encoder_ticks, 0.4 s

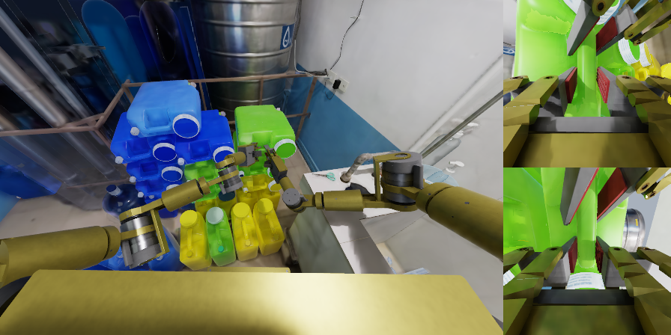R joints -29 90 -18 -64 -36 60 30, 695 -81 847, 95 30 -4, 3 1 100, 22. L joints -121 -106 152 -68 21 52 20, 687 -38 843, 76 -37 -53, -60 -9 -80, 28. Torso joints 161. Base. Camera 62 2 1419, 66 -1 -75, 1 -100 2
1713,3075,1839,1318,1641,2730,2394,22,671,842,3778,1280,2283,2641,2272,28,161,0,0,2048

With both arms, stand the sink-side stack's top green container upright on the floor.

1816,3005,1876,1035,1847,2904,2227,0,616,842,3787,1132,2116,2798,2360,0,161,0,0,2048
